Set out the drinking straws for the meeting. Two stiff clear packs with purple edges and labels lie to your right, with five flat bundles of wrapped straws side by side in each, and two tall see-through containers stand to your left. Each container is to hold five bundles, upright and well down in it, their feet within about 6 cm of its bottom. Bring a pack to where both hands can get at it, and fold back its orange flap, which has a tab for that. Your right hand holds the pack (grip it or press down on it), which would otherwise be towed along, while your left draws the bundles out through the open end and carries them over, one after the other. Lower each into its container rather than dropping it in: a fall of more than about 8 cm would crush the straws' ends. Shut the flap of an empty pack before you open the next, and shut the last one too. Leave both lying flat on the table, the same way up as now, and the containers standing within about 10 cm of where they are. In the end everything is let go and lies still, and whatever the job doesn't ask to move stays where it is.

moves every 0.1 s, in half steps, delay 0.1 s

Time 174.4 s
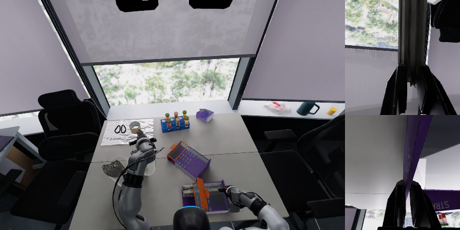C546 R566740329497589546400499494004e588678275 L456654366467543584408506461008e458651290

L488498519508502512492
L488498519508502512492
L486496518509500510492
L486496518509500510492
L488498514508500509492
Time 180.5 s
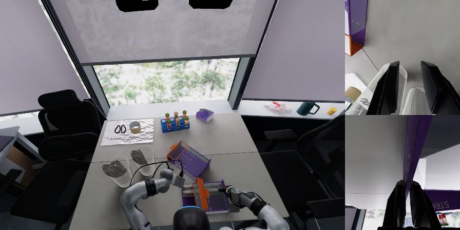C546 R566740329497589546400499494004e588678275 L486726338498597525469523408024e452676303

L559538470476476465500
L558538472478476464500
L538520482486484475500
L536516486487486477500
L536516486488488478500
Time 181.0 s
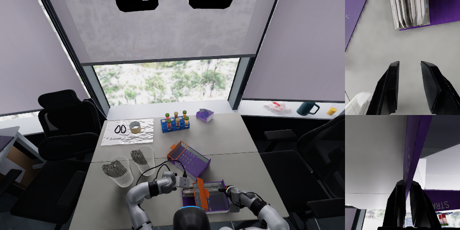C546 R566740329497589546400499494004e588678275 L497735332517598510489512401024e454685306

L539522481485488478500
L527510489492492485500
L522506491494492487500
L519508491494494487500
L522510488491494487500
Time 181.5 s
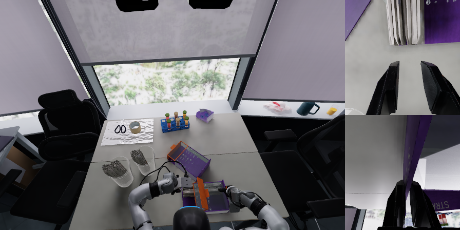C546 R566740329497589546400499494004e588678275 L502739330528596505499506400024e455691306

L520506490493496490500
L519506491493496490500
L516506491495496491500
L519506491495496488500
L516504491496498490500
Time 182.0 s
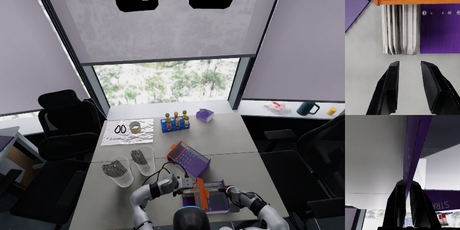C546 R566740329497589546400499494004e588678275 L505742328534594502504500400024e455695306

L512500495497500494500
L507496496
L507496496
L504496496
L504496496
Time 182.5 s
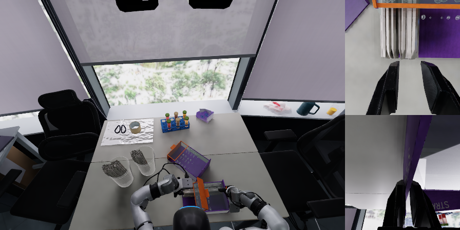C546 R566740329497589546400499494004e588678275 L507743328536593501506499400024e456697306

L504496499
L504496499
hold
hold
hold
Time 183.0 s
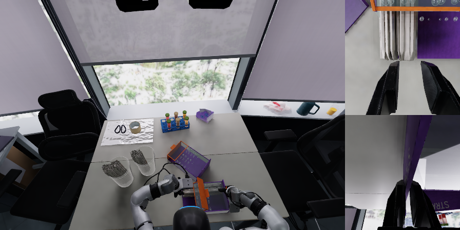C546 R566740329497589546400499494004e588678275 L507742327537593500504499400024e456697306

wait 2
L508520500
L517540501
L523562501
L520572504
L511550503500500503476
L500526503500500503476
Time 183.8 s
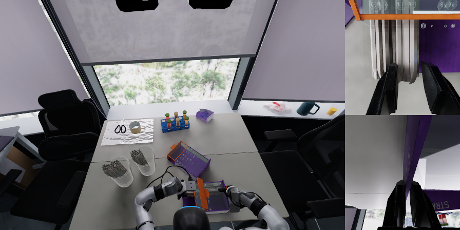C546 R566740329497589546400499494004e588678275 L512751327538592500504499400019e459702306

L493512498499500501487
L493510498500500503492
L493510498500500503492
L494510497498500504492
L478510496
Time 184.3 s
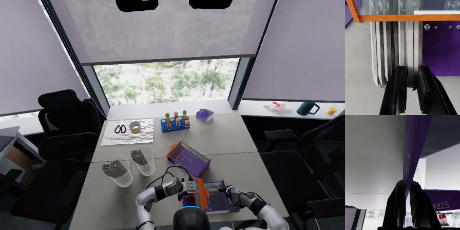C546 R566740329497589546400499494004e588678275 L513752328539592501503499400009e459703305

L463508495
L438506494
L415506493497496503492
L423508492497496506492
L420506492497496506492
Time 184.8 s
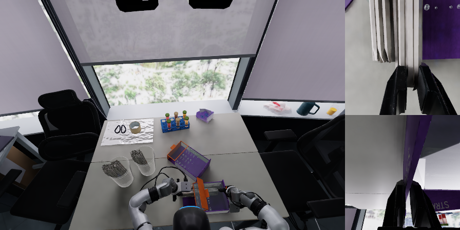C546 R566740329497589546400499494004e588678275 L504752327540592501501501400008e452702302

L414506492497496506492
L420508492496496504492
L417506492497496506492
L410506493497494506493
L418506493497494506493
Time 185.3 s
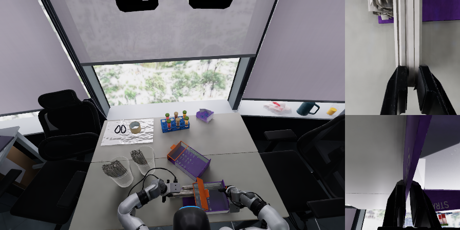C546 R566740329496589546400499494004e588678275 L490752326540592501501501400008e442699295

L417506492496494504493
L413504493496496504493
L421504493
L421500496
L419498498
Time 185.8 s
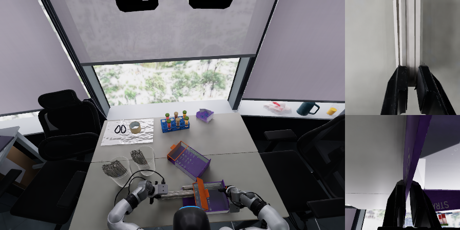C546 R566740329496589546400499494004e588678275 L475752325538592500502499400007e435695288

L427496497
L438464497499500514493
L441430497500500527493
L449398498500498538493
L466390493498498542493
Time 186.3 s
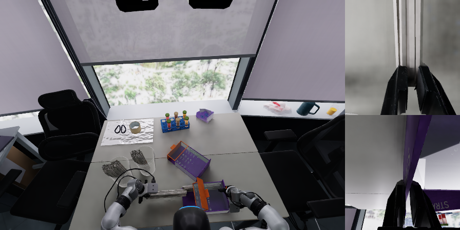C546 R566740329496589546400499494004e588678275 L458745324527596500503499400007e432688283

L477388499501502543493
L477392505504506543493
L486404518511514539493
L496414528517522533493
L500426530516526529493
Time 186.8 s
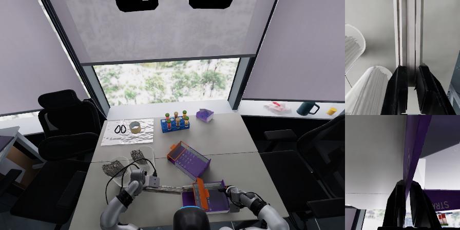C546 R566740329496589546400499494004e588678275 L455720327498600507494507400007e435677285

L499436528513528529493
L500434533513526529493
L498432534513526529493
L500430535514526528493
L501428537516526526493
